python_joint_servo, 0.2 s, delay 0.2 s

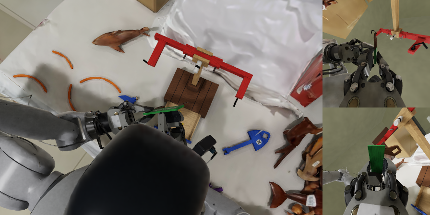R joints -38 -51 -11 -121 -7 7 -53, 305 72 262, 63 69 37, 68 -25 -69, 35. L joints 73 -14 -19 -129 -115 -31 -39, 291 112 236, 66 -72 20, 64 68 36, 5. Camera 122 -30 1221, 19 12 -97, 54 -84 0
right.servo_j([-0.672, -0.888, -0.196, -2.109, -0.118, 0.126, -0.929])
right.gripper.move(0.035)
left.servo_j([1.273, -0.251, -0.340, -2.253, -2.009, -0.546, -0.673])
left.gripper.move(0.005)

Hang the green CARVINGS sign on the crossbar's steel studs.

right.servo_j([-0.672, -0.888, -0.196, -2.109, -0.117, 0.126, -0.929])
right.gripper.move(0.046)
left.servo_j([1.274, -0.249, -0.340, -2.257, -2.012, -0.547, -0.672])
left.gripper.move(0.000)
